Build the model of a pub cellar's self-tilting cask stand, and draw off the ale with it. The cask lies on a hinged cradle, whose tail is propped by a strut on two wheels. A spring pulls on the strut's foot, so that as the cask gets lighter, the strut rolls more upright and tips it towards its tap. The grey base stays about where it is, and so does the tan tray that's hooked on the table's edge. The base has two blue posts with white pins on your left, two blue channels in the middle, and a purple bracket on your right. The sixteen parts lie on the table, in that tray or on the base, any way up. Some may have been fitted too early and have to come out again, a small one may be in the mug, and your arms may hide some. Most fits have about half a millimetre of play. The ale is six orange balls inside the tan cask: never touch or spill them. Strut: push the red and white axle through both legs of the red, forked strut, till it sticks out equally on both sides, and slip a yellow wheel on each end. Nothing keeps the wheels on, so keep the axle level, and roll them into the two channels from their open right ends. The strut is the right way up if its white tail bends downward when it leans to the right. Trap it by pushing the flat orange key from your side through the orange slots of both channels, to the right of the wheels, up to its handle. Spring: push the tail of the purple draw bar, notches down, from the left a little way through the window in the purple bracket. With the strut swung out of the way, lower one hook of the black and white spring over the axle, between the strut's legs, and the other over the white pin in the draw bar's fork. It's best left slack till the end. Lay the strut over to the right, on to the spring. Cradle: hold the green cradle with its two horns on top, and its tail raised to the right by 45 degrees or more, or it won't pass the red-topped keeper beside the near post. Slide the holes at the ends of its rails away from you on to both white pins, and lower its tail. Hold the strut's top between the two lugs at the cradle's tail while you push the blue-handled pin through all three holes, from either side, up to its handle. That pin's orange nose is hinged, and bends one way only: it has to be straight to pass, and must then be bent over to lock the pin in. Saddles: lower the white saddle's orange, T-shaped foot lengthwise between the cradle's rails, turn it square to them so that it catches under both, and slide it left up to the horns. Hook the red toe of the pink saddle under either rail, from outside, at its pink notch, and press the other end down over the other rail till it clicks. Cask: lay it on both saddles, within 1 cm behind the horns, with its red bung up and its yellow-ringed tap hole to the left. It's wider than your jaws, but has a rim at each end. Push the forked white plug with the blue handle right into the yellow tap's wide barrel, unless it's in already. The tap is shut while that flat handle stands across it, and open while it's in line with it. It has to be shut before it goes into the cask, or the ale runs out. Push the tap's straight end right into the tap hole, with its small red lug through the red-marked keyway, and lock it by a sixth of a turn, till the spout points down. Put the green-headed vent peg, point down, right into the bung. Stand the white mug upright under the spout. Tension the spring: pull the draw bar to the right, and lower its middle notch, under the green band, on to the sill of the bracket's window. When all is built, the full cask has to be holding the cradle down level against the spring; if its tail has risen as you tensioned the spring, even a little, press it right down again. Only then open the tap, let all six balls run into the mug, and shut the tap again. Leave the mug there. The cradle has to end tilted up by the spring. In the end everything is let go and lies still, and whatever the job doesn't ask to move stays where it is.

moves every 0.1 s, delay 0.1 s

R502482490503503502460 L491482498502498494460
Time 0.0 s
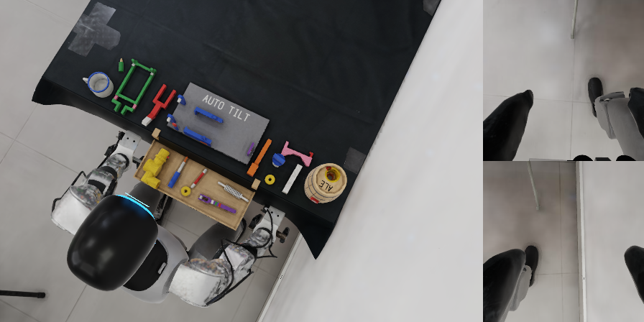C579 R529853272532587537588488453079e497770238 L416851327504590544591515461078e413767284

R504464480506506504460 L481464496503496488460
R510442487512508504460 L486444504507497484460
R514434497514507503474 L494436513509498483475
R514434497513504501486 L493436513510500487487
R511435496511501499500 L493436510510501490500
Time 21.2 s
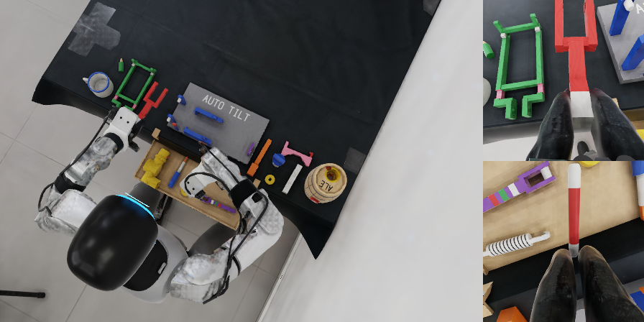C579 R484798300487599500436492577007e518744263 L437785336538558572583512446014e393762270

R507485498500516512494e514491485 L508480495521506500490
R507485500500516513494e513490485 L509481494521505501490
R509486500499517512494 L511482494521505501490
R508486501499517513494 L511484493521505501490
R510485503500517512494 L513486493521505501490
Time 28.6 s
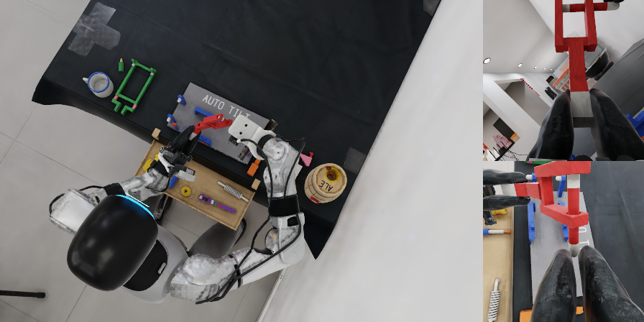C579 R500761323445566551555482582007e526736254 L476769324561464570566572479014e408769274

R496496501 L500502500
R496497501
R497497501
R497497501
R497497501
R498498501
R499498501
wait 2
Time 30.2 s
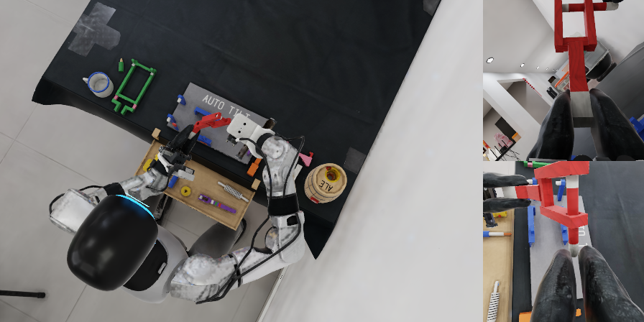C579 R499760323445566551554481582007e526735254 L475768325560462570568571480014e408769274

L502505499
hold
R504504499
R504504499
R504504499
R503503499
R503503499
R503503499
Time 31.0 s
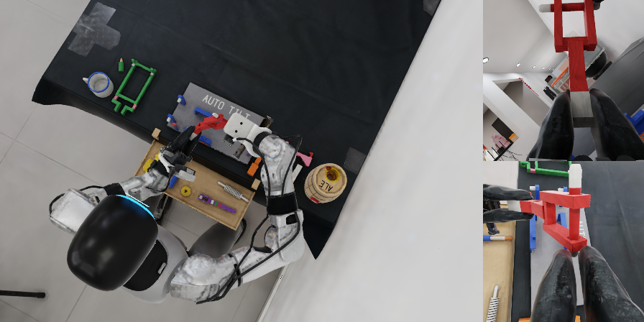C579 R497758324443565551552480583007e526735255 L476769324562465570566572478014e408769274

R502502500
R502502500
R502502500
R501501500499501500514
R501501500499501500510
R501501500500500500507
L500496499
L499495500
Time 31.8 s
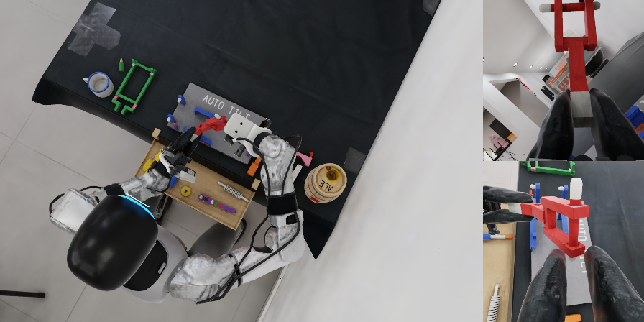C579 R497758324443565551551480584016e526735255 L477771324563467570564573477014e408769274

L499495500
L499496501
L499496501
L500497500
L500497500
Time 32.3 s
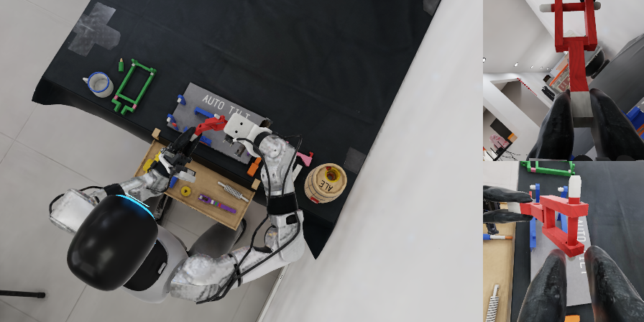C579 R498758324443565551551480583016e526735255 L476770324563466570565573477014e408769274

hold
hold
R501503499501500503500
R502505499503499506500
R503504499503499506500
R500502500506498510500
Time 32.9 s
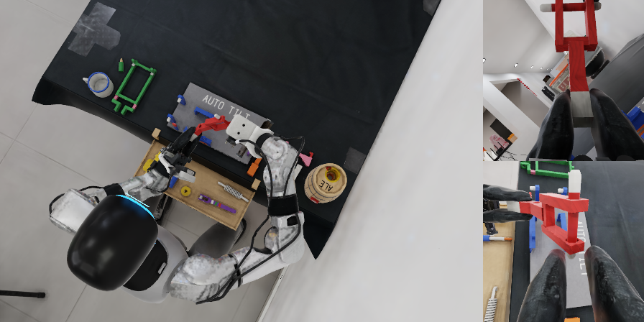C579 R499761323441562551552481583016e526737254 L476769324562464570566572478014e408769274

R496497502510497515500 L500504501
R495496503512496519500 L500504501
R495494504513496519500 L500504501
R497493503510497512500 L500503501
R499494502506498506500 L500502500
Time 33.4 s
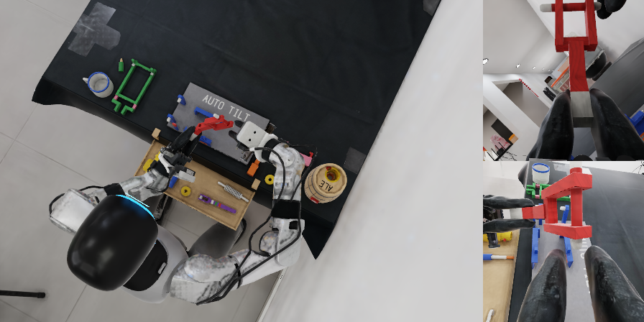C579 R497762324427540555553483583016e524743252 L476769324563465570565572478014e408769274

R499494501503499502500
R498496500
R498495500
R497496500
R498497500
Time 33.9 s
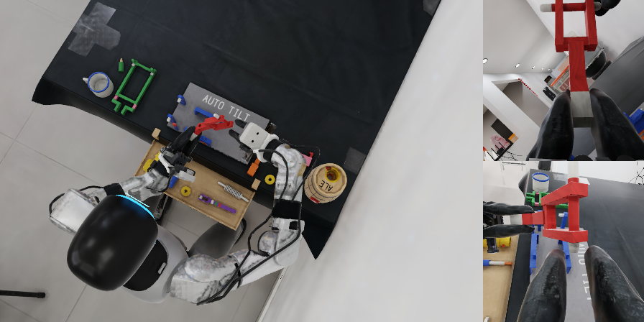C579 R497761324426538555553483583016e524744252 L476770324563465570565573478014e408769274

R499498500
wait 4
R500498500
R500497500501499500500
R500497500501499500484
R500498500501499500484
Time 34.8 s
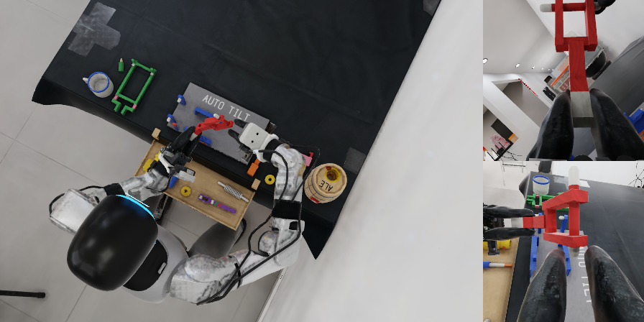C579 R497760324425537555552482583007e524744252 L476770324563465570565572478014e408769274

R500499501501500500494
R500499501501500500494
R500499501500500500494
hold
hold
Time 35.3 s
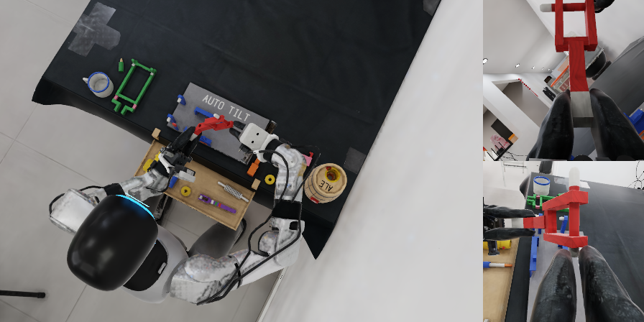C579 R497760324425537555552481583007e524744252 L476769324563465570565572478014e408769274

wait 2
R501501500
R503503499
R503502499
R502502499
R502502500
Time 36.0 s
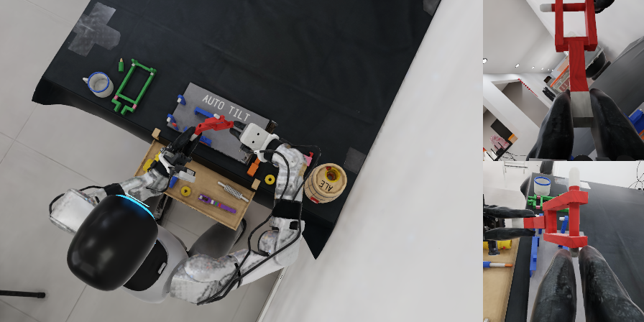C579 R497760324425537555552481583007e524744252 L476769324563465570565572478014e408769274

R502502500
R502502500
R502502499
R502502499
R502501500
R501501500
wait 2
R502502499
R503503499
R503503499
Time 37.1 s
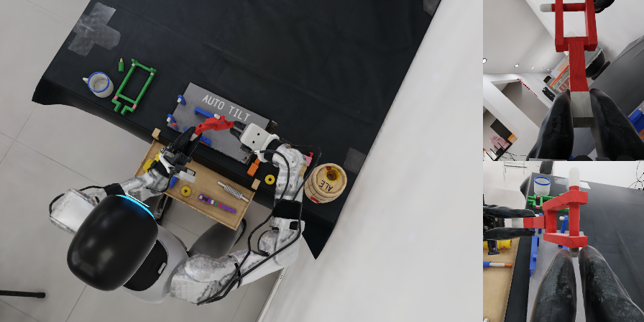C579 R498760324425537555552481583007e524744252 L477770324563465570565573477014e408769274

R502502499
R502502500
R502502500
R502501500
R501501500
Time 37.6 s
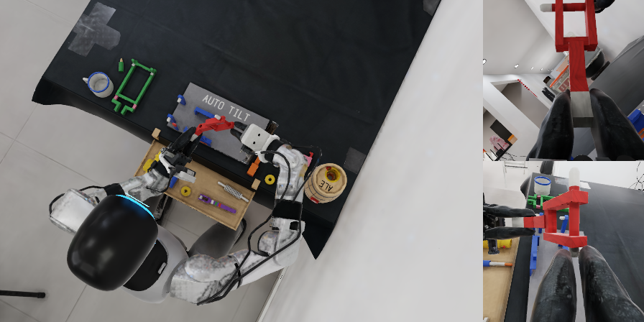C579 R498760323425536555552481584007e524745252 L477770324563466569565573477014e408769274

R502503499
R503504499
R502503499
R502502499
R501502500
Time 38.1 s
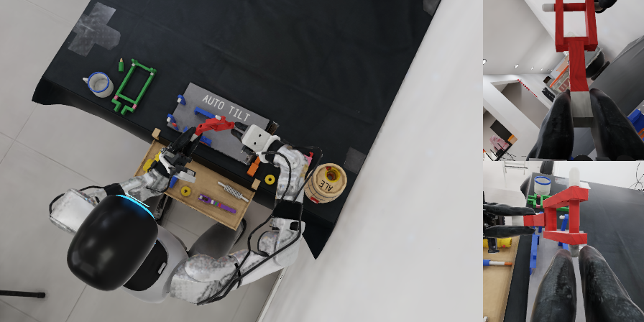C579 R498761323425536555552481583007e524745252 L477770324563465569565573477014e408769274

hold
hold
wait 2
R499499500
R497497501
R498497501
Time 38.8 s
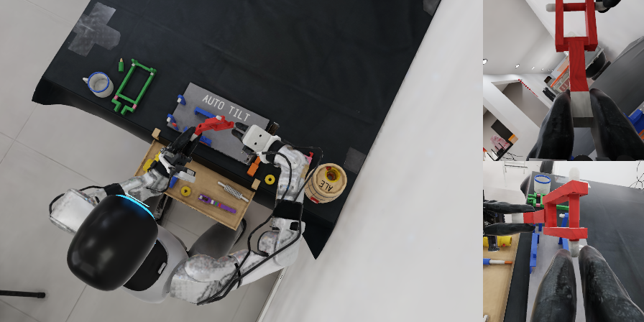C579 R498761323425537555552482583007e524745252 L476770324563465570565573478014e408769274

R499498500
R499498500
R499498500
hold
R499498500
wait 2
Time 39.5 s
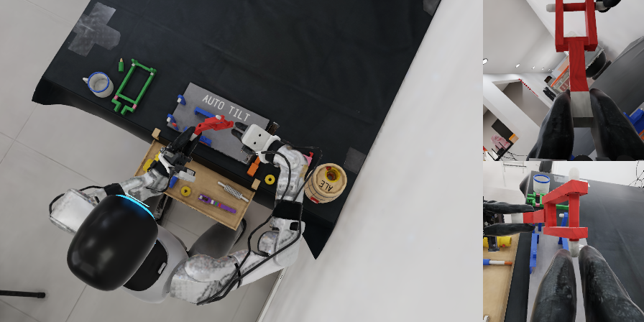C579 R498761323425537555552482583007e524745252 L476770324563465570565573478014e408769274

R499498500
R498498501
R498498501
R498498501
R499499501
hold
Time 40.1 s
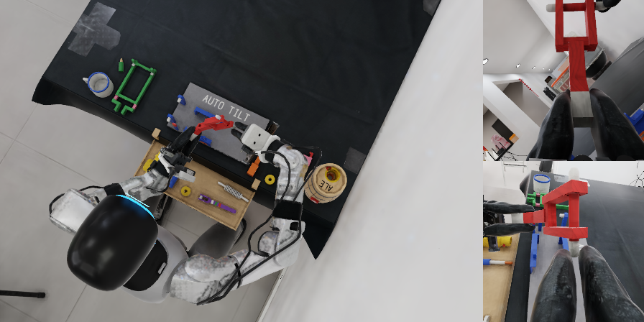C579 R498761323425537555552482583007e524745252 L476769324562465570565572478014e408769274

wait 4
R498498500
R498498500
R498498500
R498498500
R498498500
R499498500
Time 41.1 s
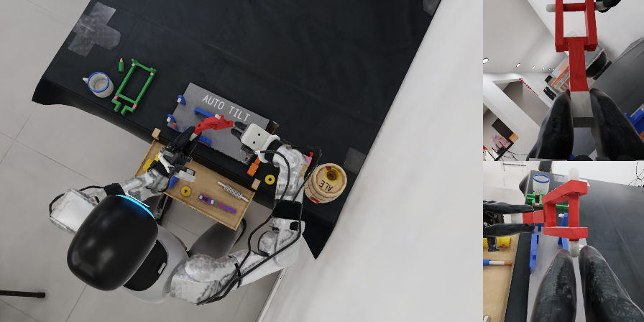C579 R498761324426538555553482583007e524744252 L476769324562465570566572478014e408769274

hold
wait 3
R499499500501500500514
R499499500501500500507
hold
R501503499 L498499501
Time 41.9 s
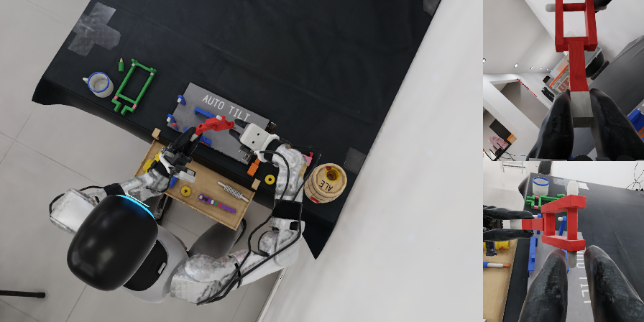C579 R498760324426536556552480583014e524744252 L477770324563466570565573477014e408769274

R501503499 L498499501
R501503499
R501503499
R501503499
R501502499
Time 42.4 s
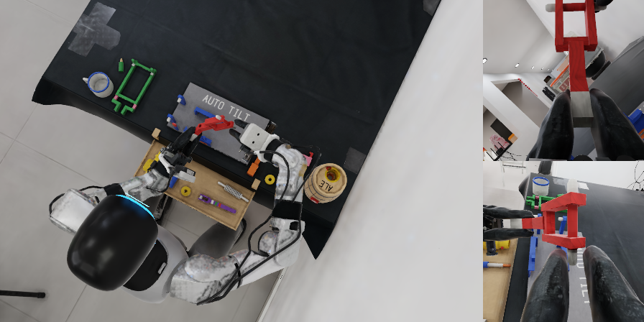C579 R498760324426537556553481583014e524744252 L476770324563465570565572478014e408769274

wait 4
R499500500
R498500501
R498499501500500500486
R499500500500500500486
R499499501500500500494
R499499500500500500494
R499499500500500500494
R497497501
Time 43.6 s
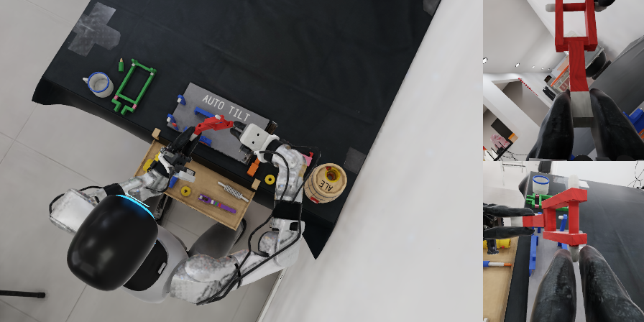C579 R498760324426537556553481583007e524744252 L476770324562465570565572478014e408769274

R496495502
R494493502
R493491503
R494492502
R495494502 L502501499
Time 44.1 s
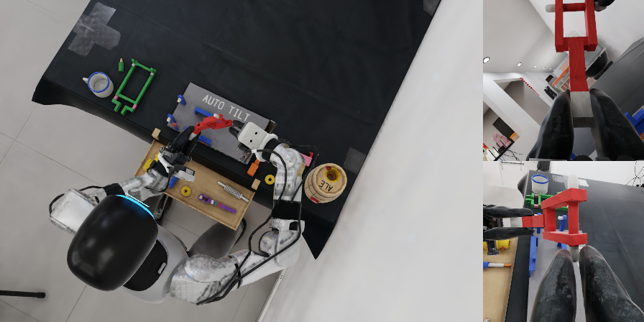C579 R497759324427539556553481582007e524744252 L476769324561464570567572479014e408769274

R495495501 L502501499
R495495501 L502501500
R495495501
R495494501502498502494
R495495501501498502494
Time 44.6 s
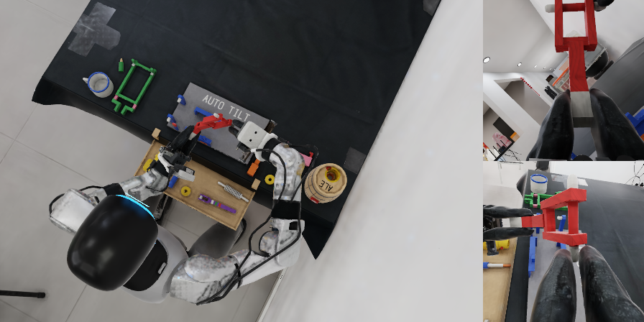C579 R497759324427539557554481582007e524744252 L476769325561464570566572479014e408769274

R496496500
R497496501 L501502499
R497497501 L501502499
R498497500 L501502499
R499497500 L500502499
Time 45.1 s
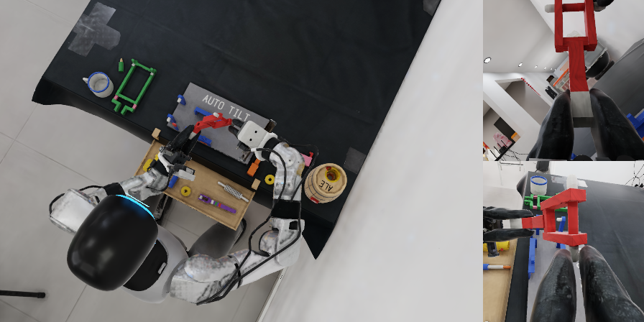C579 R497759324427538556554482582007e524744252 L476768325561463570567572479014e408769274

R499498500 L500502499
R498498500 L500502499
R499498500 L501502499
L501502499
L501502499
R501501500501499500514 L500502499
R503502499501499500511 L500502499
R506506498500500499507
R506509497 L500502500
R506510498 L500502500
R506509498
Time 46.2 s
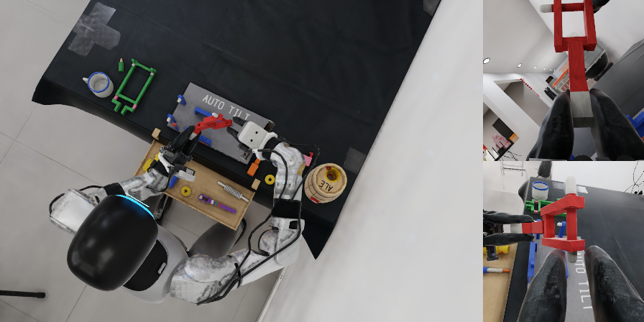C579 R496758325425535556552480583016e524744252 L476769324562464570566572478014e408769274

R505509498498502498500
R505508498497502498500
R505508498498502498500
R505508498497501498500
R504507499498501498500
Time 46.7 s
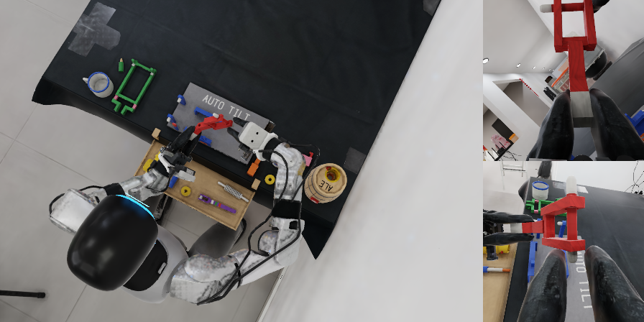C579 R497759324425535556553480583016e524744252 L476769324562465570565572478014e408769274

R504505499 L499499501
R503504500 L499498501
R503503500 L499498501
R503502500 L499498501
R502502500 L499498500
R502502500 L500498500
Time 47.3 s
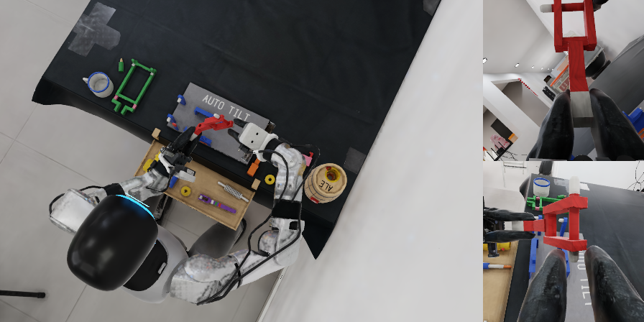C579 R497759324425537555552481583016e524744252 L476770324563466570565573478014e408769274

L500498500
L500498500
R510493493 L499498500
R518484487
R518487485500506501530 L500498500
R512495486499511503530 L500498500
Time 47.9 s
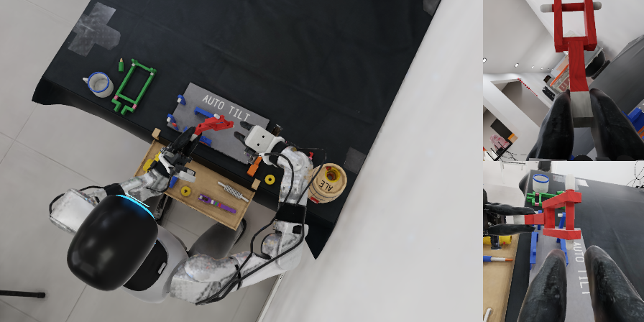C579 R503757321427538557554480582028e525743248 L476770324563466570565573477014e408769274

R507504488499515504518
R505506491499517504500
R503508493500518504500
R504509493499519503500
R504510493499519503500
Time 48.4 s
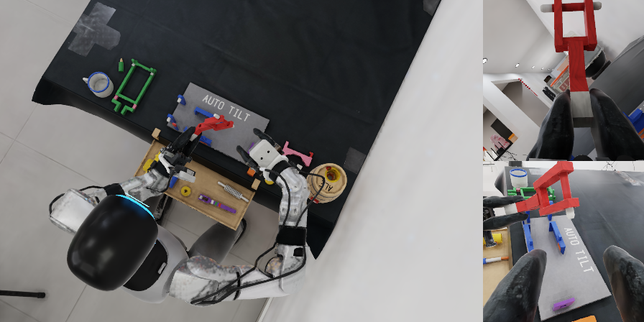C579 R506762316443538573574486566045e527744236 L476770324563465570565572478014e408769274

R505510492499519503500
R505510492500519503500
R506510492499519503500
R506511492499519502500
R506512492498519502500
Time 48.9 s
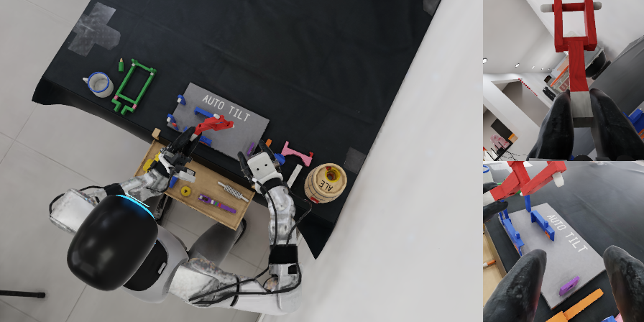C579 R508768312465538585590490542045e525746227 L476770324563465570565572478014e408769274

R506513491498519502500
R506514491498520503500
R505514490499520503500
R505515490498519503500
R505515490498519503500
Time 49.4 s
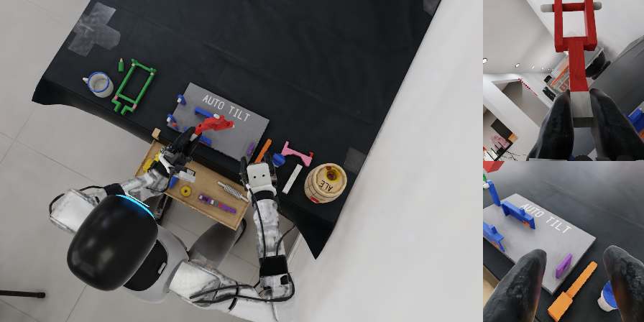C579 R512775308491540591599493513045e521749221 L476770324563465570565572478014e408769274

R505516489498519503500
R505516488498519503500
R504517488497518502500
R503518488497518502500
R502519487496518503500e480519495
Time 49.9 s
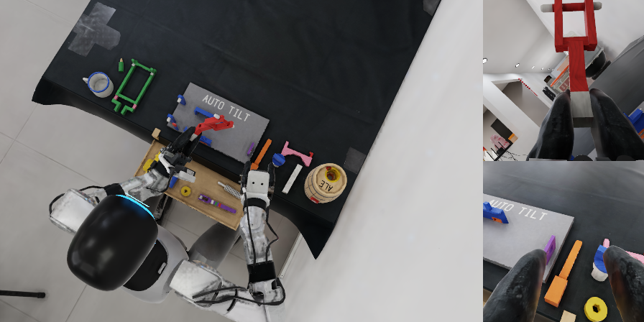C579 R515781305516542589599498483045e516755219 L476770324563465570565572478014e408769274

R503519487496518502500e479519496
R504518487496518502500
R505517487497519501500
R503519486497519502500
R501514489497512501500
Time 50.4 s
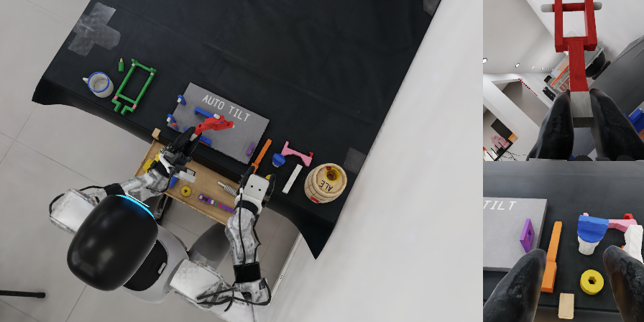C579 R518787300539546580590501455045e508762218 L476770324563465570565572478014e408769274

R500513490497510501500
R500513490497510501500
R499514490497511502500
R498510493498506501500
R497509494498505501500
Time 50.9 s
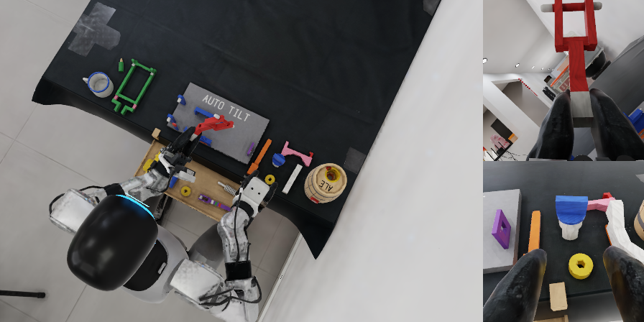C579 R520791298551548571581501442045e503766219 L476770324563465570565572478014e408769274

R497509493498505501500
R496510493498506501500
R496509493498506501500
R496509493498506501500
R496508494498504501500
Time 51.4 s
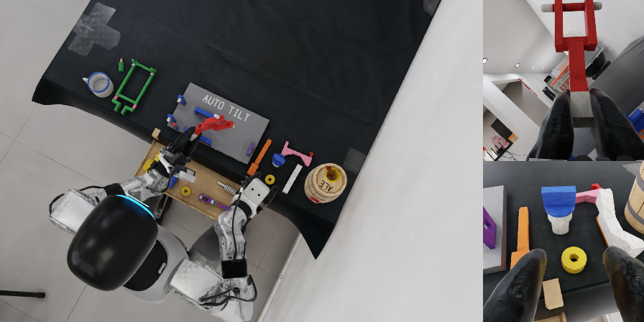C579 R521793296557550565575501434045e500767220 L476770324563465570565572478014e408769274

R495506495
R494505497
R493504497
R493504498
R493503498
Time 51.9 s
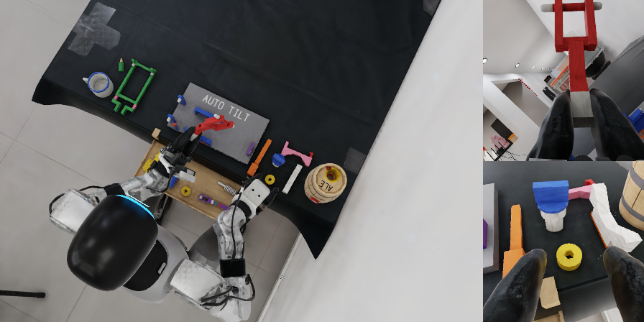C579 R521795295558550564574500432045e499768220 L476770324563465570565572478014e408769274

R495502499
R497501499
R498500500
hold
hold
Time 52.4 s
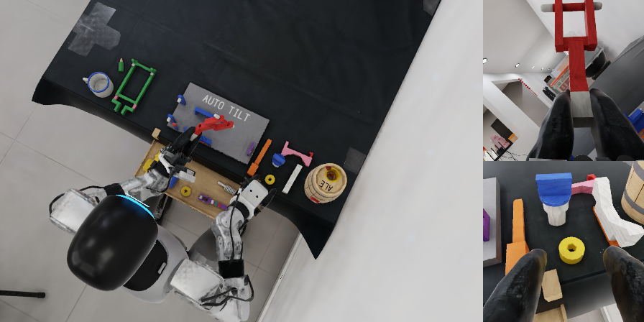C579 R520795295558551564574500433045e499768220 L476770324563465570565572478014e408769274

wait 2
R503505503
R506508506
R509510507
R508509506
R508507505
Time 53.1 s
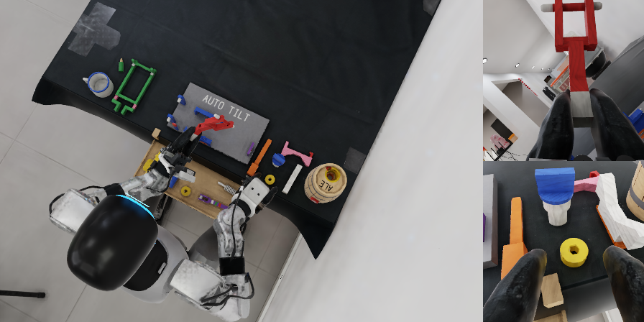C579 R521798297558551564574500433045e499768221 L476770324563465570565572478014e408769274

R506504503
R506503503
R505504503
R506504504501501499500
R506504504
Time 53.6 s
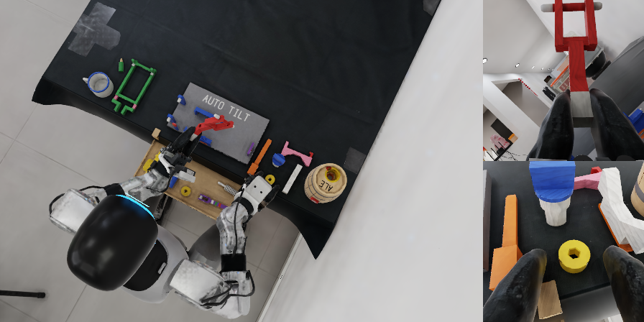C579 R523800298558551563574500433045e499769223 L476770324563465570565572478014e408769274

R506503504
R504502503501501500460
R503500501501501500460
R502499501501500500468
R503499501501500500476
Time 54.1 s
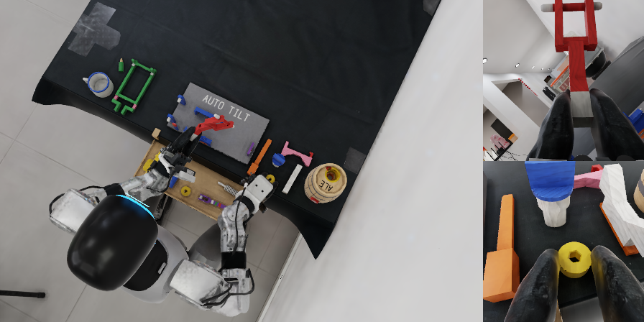C579 R523801299558551564574500432025e499769224 L476770324563465570565572478014e408769274

R503499500500500499476
R503499500500501499476
hold
hold
hold
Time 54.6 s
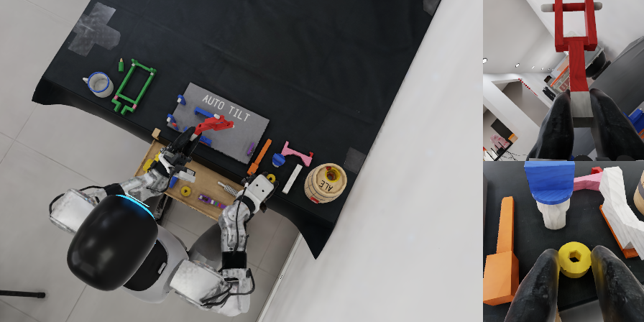C579 R524801299558550564574500433025e499769224 L476770324563465570565572478014e408769274

hold
R500494500
R500489500
R499478501
R498471501
R498479500
R498490500
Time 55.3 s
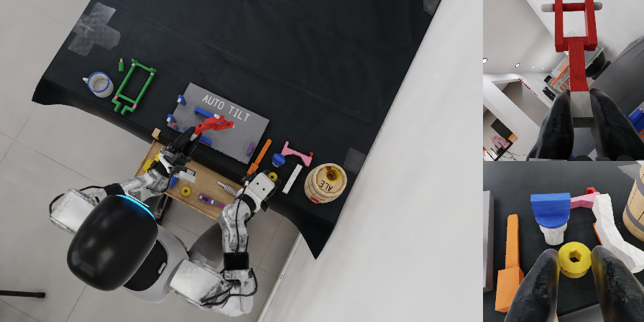C579 R524792300559549564574500432025e501768224 L476770324563465570565572478014e408769274

R499498500
hold
hold
L498500501504504504490
L496501502507508508490
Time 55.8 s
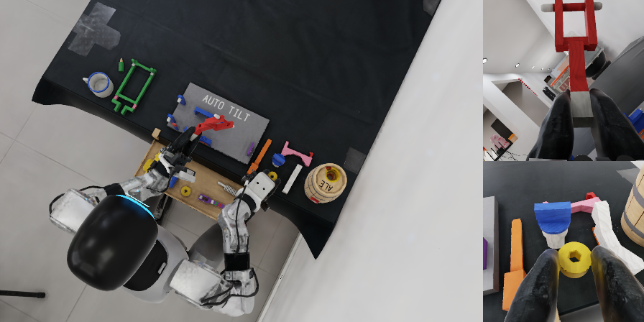C579 R524792299559550564574500432025e501768224 L476770324563465569565573478014e407768275

L495502503510510511490
L495501502510510511490
L495502502511511512490
L494503504511510512490
L494503504511510512490
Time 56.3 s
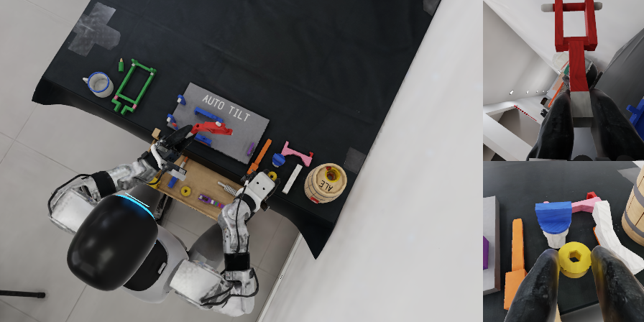C579 R524792299558550564574500433025e502768224 L474770325579468552548586481014e401765282

L494503504510510512490
R493487505502496500490 L493503505510510512490
R487474510504492500490 L493503506510510512490
R488478508503493500490 L494503505507506508490
R484479510504491500490 L494503505507505508490
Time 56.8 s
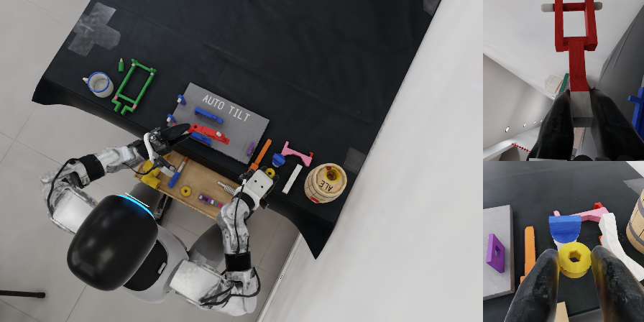C579 R521785302554547569578502437025e503767225 L472771325591475534530594488014e397759289

R480478512505489500490 L494503506508506509490
R483482511504491500490 L494502507507505508490
R479483511504489501490 L494503506507506508490
R474481512505487501490 L493503506509507510490
R479485509504489501490 L493502507508505508490
